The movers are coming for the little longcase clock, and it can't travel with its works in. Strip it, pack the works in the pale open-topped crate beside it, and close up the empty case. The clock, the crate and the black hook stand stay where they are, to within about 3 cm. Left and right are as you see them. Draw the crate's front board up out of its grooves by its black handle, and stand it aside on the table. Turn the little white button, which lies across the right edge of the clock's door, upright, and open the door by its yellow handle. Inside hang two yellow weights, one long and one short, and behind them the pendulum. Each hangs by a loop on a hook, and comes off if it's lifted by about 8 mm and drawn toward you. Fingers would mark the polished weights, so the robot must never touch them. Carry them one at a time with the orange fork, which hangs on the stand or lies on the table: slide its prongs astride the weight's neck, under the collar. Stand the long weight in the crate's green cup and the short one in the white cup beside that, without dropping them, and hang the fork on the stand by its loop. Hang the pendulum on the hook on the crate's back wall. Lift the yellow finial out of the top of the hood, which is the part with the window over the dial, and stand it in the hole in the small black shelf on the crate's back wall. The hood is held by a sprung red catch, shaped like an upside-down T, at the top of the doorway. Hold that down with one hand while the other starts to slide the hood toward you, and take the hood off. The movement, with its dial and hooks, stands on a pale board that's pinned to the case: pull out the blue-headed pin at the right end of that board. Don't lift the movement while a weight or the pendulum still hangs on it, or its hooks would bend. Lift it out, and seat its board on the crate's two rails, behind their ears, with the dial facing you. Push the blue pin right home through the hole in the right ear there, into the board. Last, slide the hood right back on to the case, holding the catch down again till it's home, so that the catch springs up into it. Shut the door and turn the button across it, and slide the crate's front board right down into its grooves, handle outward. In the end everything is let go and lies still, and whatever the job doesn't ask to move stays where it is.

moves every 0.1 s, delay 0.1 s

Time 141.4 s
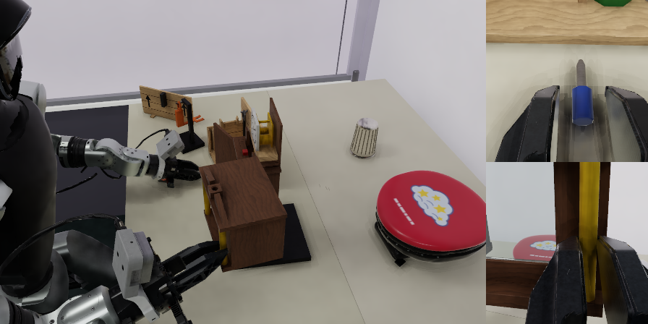C539 R493601336587476544545500411008e428583306 L474666449585543529533498406023e392637435

R502498498 L496482498
R501497498 L495472496500501499500
R502497498 L495466495500502497500
R501497498 L499456492501506492500
R502497498 L502450489502510487500
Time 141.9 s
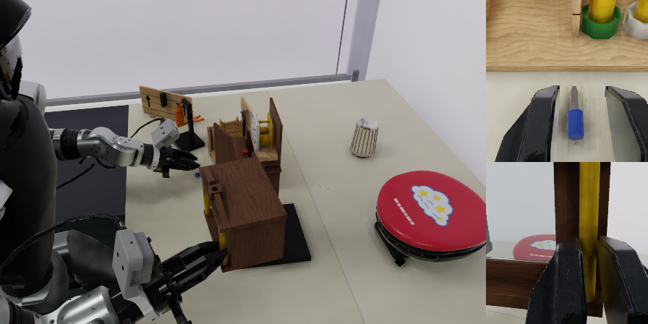C539 R493601336587476544545500411008e428583306 L473654447588539527529498404023e390635437

R501497498 L504445487502512484500
R502497497 L505443487502513483500
R501498498 L507442485502513482500
R501499497 L507445482503513482500
R501498497 L508449476501511485540
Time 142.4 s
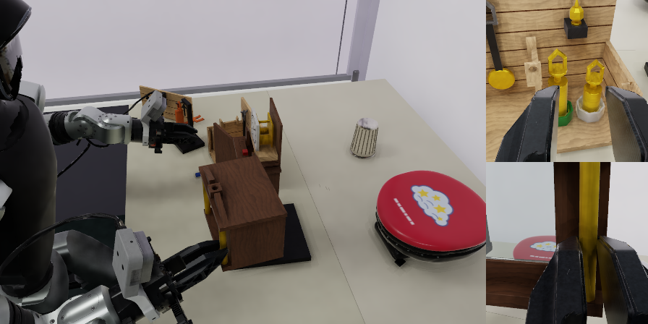C539 R493601336586476544545500411008e428583306 L475631441598515510510498401023e389631442

R501498498 L509450471500510487540e520495515
R501498498 L510456464499509491538e531496515
R501498498 L511463460499508493520
R501497498 L513468456499508495508
R502497498 L513472456500508496500
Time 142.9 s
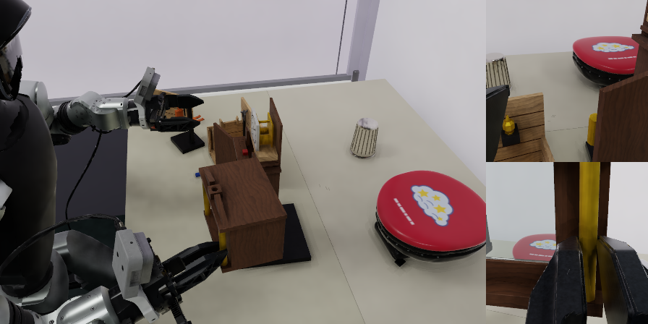C539 R493602336587477544545500411008e428583306 L480608426600495496496498400073e402630445

R502497498 L516483459500503498500
R502497498 L518492463499499500500
R501498498 L518498470500496501500e544498482
R501498498 L519503476502494502500e536496481
R501498498 L518505479502493502500
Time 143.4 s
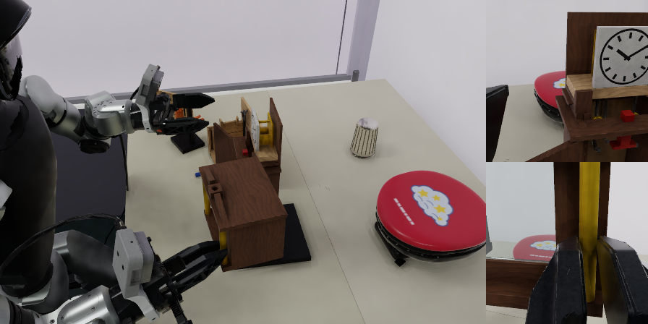C539 R493601336587476544545500411008e428583306 L487601410599489494494498400073e423631439

R501498498 L517504481500493501500
R501497497 L514504485501494501500
R501497498 L512503489502495501500
R501498497 L510501491502496500500
R501499497 L509500492501496500500
